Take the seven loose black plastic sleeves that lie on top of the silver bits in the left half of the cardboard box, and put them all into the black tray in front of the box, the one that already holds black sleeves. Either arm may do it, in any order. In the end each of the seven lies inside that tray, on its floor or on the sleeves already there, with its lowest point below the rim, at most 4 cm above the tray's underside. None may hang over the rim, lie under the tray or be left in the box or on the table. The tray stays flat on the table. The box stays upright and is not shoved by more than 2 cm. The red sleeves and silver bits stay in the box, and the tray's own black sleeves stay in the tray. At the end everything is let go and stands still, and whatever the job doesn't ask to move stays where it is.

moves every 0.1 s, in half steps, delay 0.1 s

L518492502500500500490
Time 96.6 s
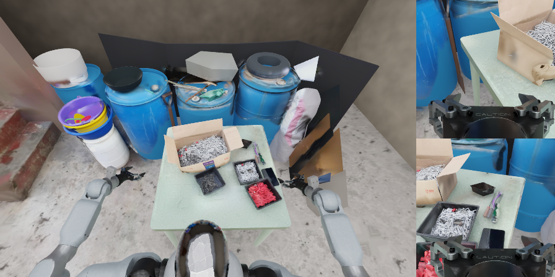C549 R615749395475558577594498533102e633710246 L392753408534559573591499459101e358709263

L537484504500500500490
L573468507500502500482
L593460509500502500487
L611454509500504502482
L615454508500502502488
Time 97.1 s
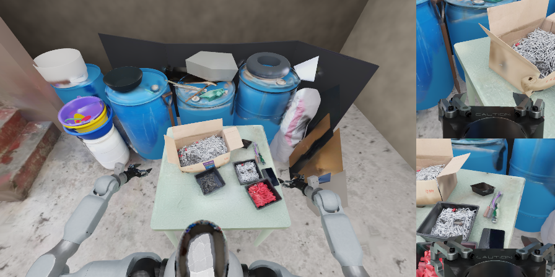C549 R615749395475558577594498533102e633710246 L407746411534559574591498460081e358704268

L620456512496498500482
L620460514494496501487
L614470518486486501482
L607482523480476502487
L597492528478476502482
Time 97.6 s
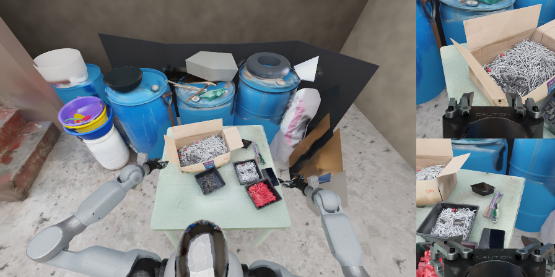C549 R615749395475558577594498533102e633710246 L436736415527565571595494470056e363683288

L584502532478474502487
L566510539480472502482
L564514540480474500488
L553522543478472500485
L551524547480470500490
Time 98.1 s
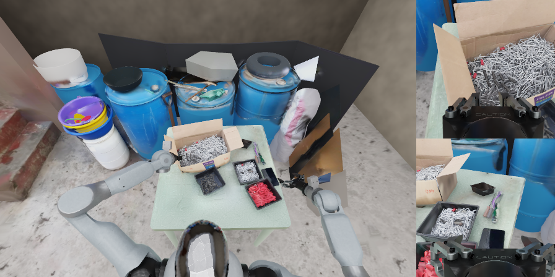C549 R615749395475558577594498533102e633710246 L456739423510579560599490496031e384663317

L547530547480470500494
L545534546480470500500e553612601
L545544544479470496500e554634597
L548546541479470494500
L542556542478470496500
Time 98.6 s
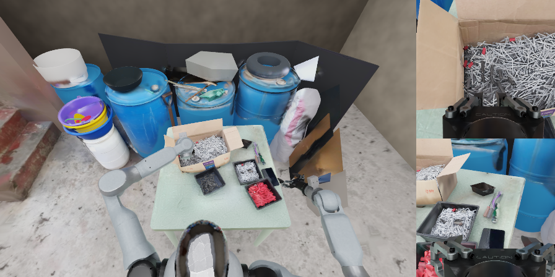C549 R615749395475558577594498533102e633710246 L468750432495590544597493525024e404678341

L538568542478470496500
L528578537480472498500
L522578534484474498500
L513568527490482499500
L506558519494490501500e547556509
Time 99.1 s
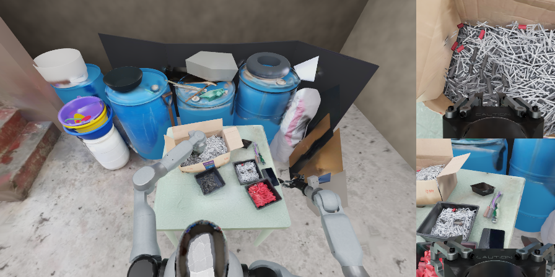C549 R615749395475558577594498533102e633710246 L478769441489596525588498547024e427695353

L501540514e527550505
L509532505
L503510506
L502504502
hold
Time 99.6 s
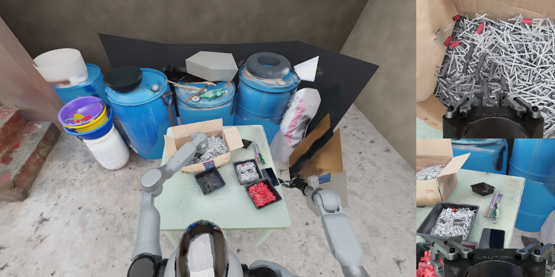C549 R615749395475558577594498533102e633710246 L479777443488597523587499549024e433703354

hold
hold
L494510503
L488518505
L482526506
L481526506
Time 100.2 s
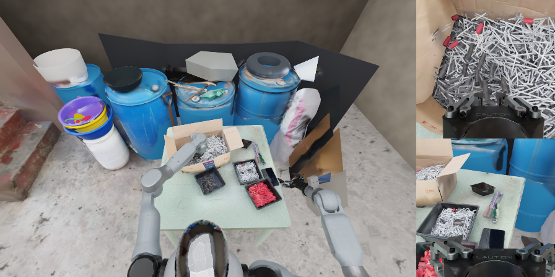C549 R615749395475558577594498533102e633710246 L478779444488597523587499549024e433704354

L486526505e496526498
L490524505e500526498
L500518500
L500510502
L500510500500500498477
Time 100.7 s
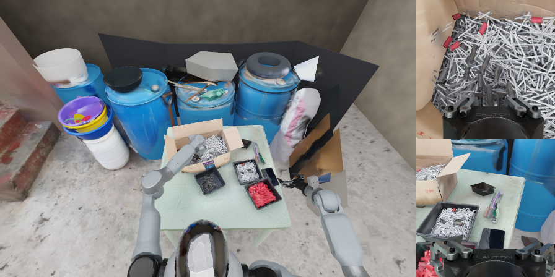C549 R615749395475558577594498533102e633710246 L475784445488596523587499549023e433708354

L500508498500500498477
L496508496498500500486
L496506496498500500493
L496506496498498500493
L496506496498498502493
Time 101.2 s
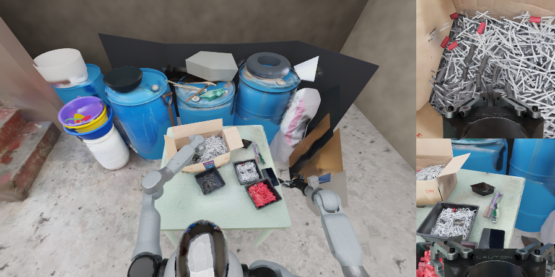C549 R615749395475558577594498533102e633710246 L476784446489597524587498549008e433709354

L496506496
L496504496
L496504496
L496506496
L496506496
L496504496
L496504496
L496506496
L496506496
L496506496
L496506496
L496504496
L498482496
L499462494
L509426493508508501493
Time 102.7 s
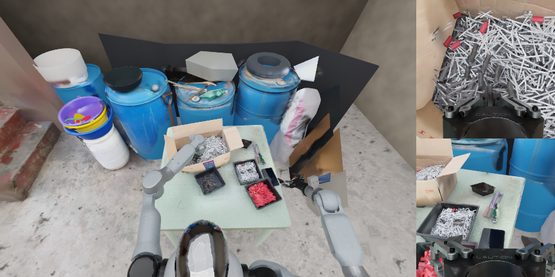C549 R615749395475558577594498533102e633710246 L475783445487597522587500550008e433707354

L517402488515514505493
L534402474519522508493
L550414463523528508493
L565442445525530510493
L574462432525530511493
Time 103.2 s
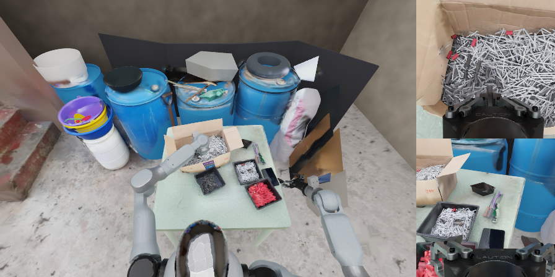C549 R615749395475558577594498533102e633710246 L482761439487591539593498536008e424700352

L588500419517526508493e496464498
L588522419513516505493e516462502
L570560433507508505493
L559588444500506502493
L533596465e525518506
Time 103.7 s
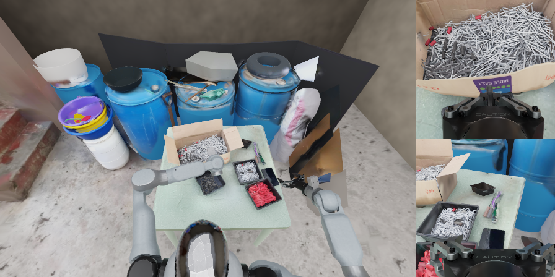C549 R615749395475558577594498533102e633710246 L501767422488585552597500522008e425696353

L520588480e522510504
L509570491
L505562493
L506542495
L504528496
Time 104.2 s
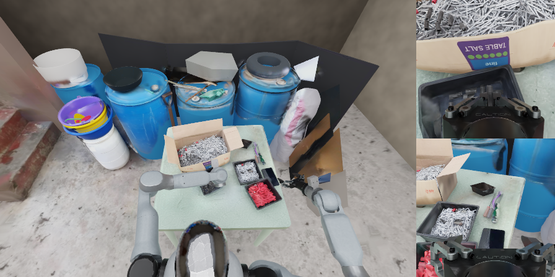C549 R615749395475558577594498533102e633710246 L505787417488585551598500522008e430702354

L504512500500500500516e506492501
L500506502500500500516e504486502
L500498504502500500513
hold
hold
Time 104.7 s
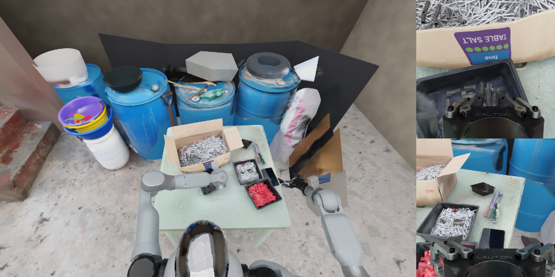C549 R615749395475558577594498533102e633710246 L506790417488585551598500522022e431702354

hold
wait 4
L498476504
L495454507
L491418513
L489398515
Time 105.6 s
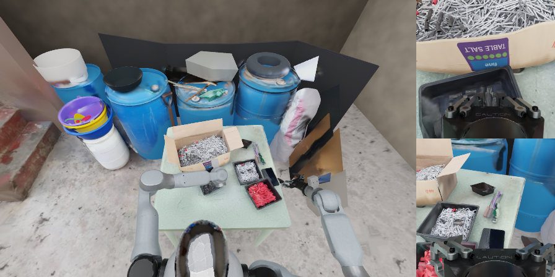C549 R615749395475558577594498533102e633710246 L505783418488585551598501522022e430698354

L483382532
L474382541
L453414569496488496500
L439446591491480493500
L431500593485470489500
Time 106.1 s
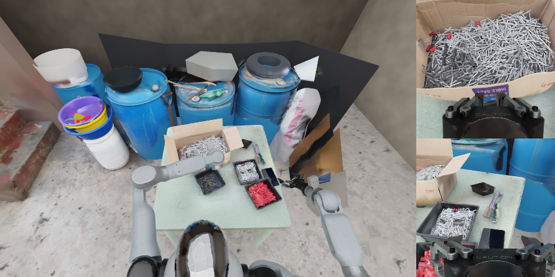C549 R615749395475558577594498533102e633710246 L498758429488586549597500525022e428688352

L440532586483466488500
L453568567483468490500
L458574557485468489500e553570511
L468570539489480493500e541572508
L477564529493488495500
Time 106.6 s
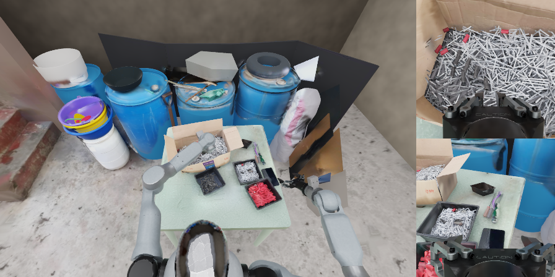C549 R615749395475558577594498533102e633710246 L486770446485593533588497548022e437697355

L488544519498494498500
L491532511
L492516505
L494506501e500516500
Le500514500
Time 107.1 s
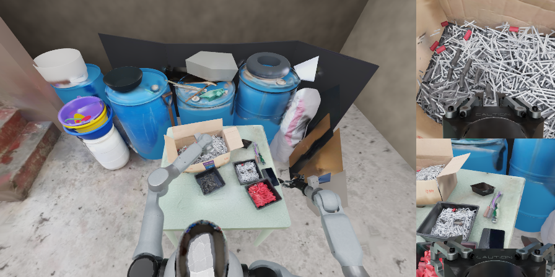C549 R615749395475558577594498533102e633710246 L483779450485594531586497552022e441704355

hold
hold
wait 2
L496514502
L492526505498500498500
L494528505
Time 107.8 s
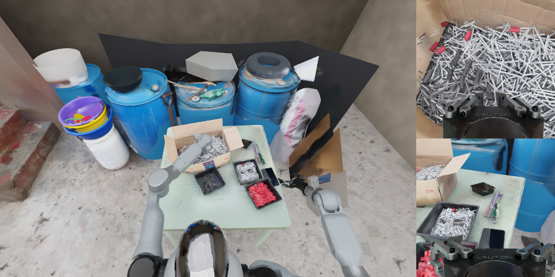C549 R615749395475558577594498533102e633710246 L483780450485594531586496552022e441706355

L495522507
L498516504
L498514502
L500508502500500502478e506512499
L500508500498500502478e506512499
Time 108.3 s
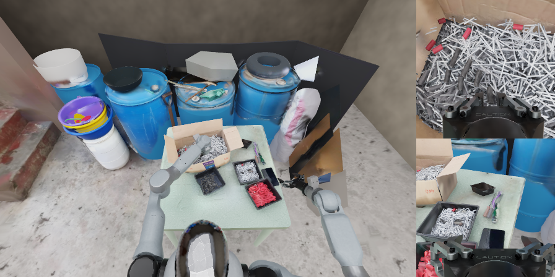C549 R615749395475558577594498533102e633710246 L482784452486594531586496552018e442708355

L497506494498500500487
L495508494498500500493
L495508494498500500493
L498508496498500500493
L498508496
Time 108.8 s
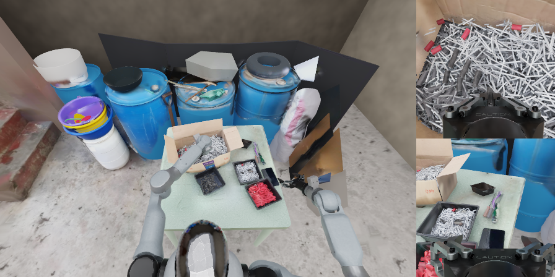C549 R615749395475558577594498533102e633710246 L482784452486594531586496551008e442708355

L498506496
L498506496
L498506496
L498506496
L498506496
L498506496
L498506496
L501484490
L504462483498498500493
L516426480504506502493
L524398477511514505493
L532392463517524506493
L541396450519532508493
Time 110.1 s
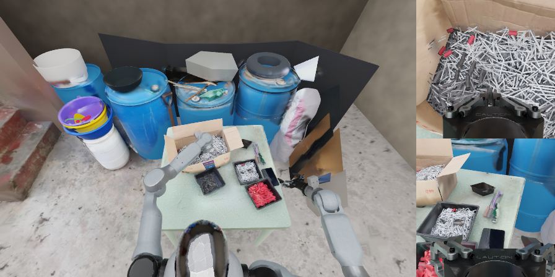C549 R615749395475558577594498533102e633710246 L483769446484593534588498547008e435703354

L551420426519534510493
L561440409519534508493e448446487
L564494401513526507493e469456491
L557532404509516505493
L544582421502510504493
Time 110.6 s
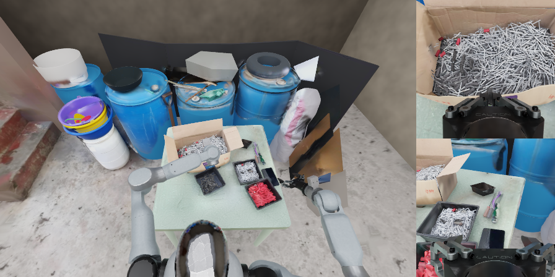C549 R615749395475558577594498533102e633710246 L495757427488586550597499526008e423693352

L531600447e512514503
L519604468e515508505
L510588481
L507574489
L507562489
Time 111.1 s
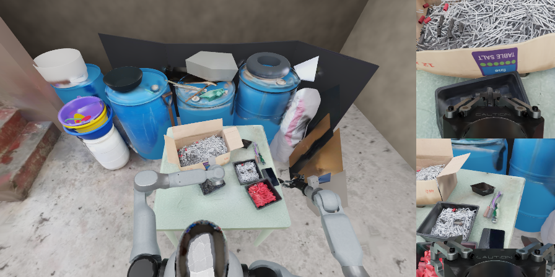C549 R615749395475558577594498533102e633710246 L501781416488585551597500523008e426699353

L508540495e512502503
L504528498e510494503
L502508504502500500516
L502502504502500500516
L502498504502500500513
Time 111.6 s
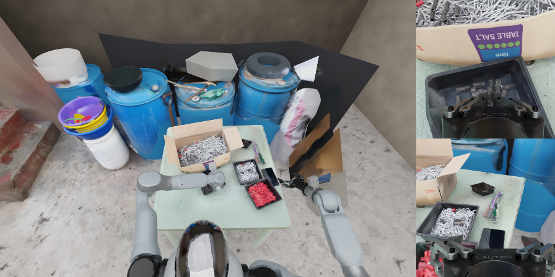C549 R615749395475558577594498533102e633710246 L502790414488585550597500523014e427701353

hold
L502498502
L502498502
L504498502
L504498502
L502498502
L502496502
L502496502
L502496502
L502496502
L502496502
L502498502
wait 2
